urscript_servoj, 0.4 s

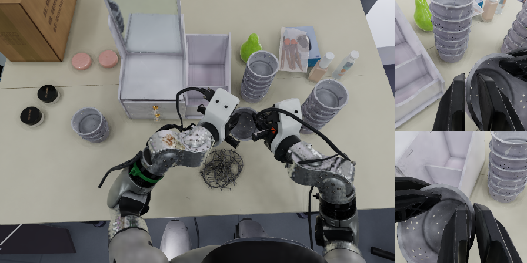R joints -31 -22 -1 -31 77 71 -37, 333 -61 140, 79 43 -44, 40 -90 -18, 7. L joints -49 29 -21 -21 -81 65 38, 338 -12 140, 68 -56 -47, -60 -80 9, 11. Camera 70 62 694, 37 2 -93, 5 -100 0
servoj([-0.5417, -0.3925, -0.0138, -0.5457, 1.3470, 1.2386, -0.6446]) # right
rq_move(233) # right
servoj([-0.8480, 0.5131, -0.3711, -0.3592, -1.4116, 1.1361, 0.6616]) # left
rq_move(220) # left

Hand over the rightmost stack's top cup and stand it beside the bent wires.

servoj([-0.5457, -0.3889, -0.0147, -0.5456, 1.3542, 1.2430, -0.6561]) # right
rq_move(158) # right
servoj([-0.8483, 0.5119, -0.3707, -0.3596, -1.4182, 1.1355, 0.6708]) # left
rq_move(255) # left
